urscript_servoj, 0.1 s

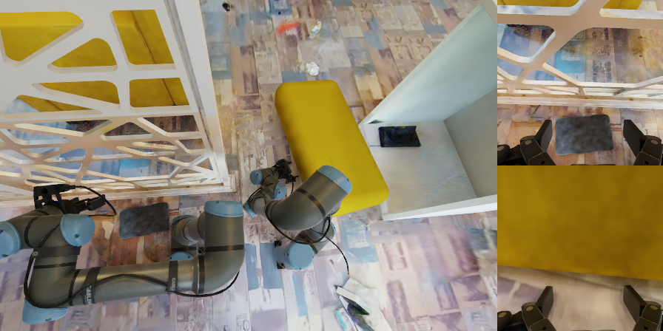R joints -53 -111 -139 -47 37 122, 451 -348 15, 25 -82 -52, -96 -29 1, 87. L joints -1 -61 -102 -106 62 86, 267 517 427, 50 -1 -87, 3 -100 3, 87. Camera 71 -1 1217, 33 -6 -94, -9 -100 4
servoj([-0.9332, -1.9351, -2.4206, -0.8118, 0.6513, 2.1243]) # right
rq_move(1) # right
servoj([-0.0230, -1.0712, -1.7823, -1.8467, 1.0801, 1.5014]) # left
rq_move(0) # left

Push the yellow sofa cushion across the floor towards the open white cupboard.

servoj([-0.9686, -1.9378, -2.4644, -0.6976, 0.6283, 2.0396]) # right
rq_move(0) # right
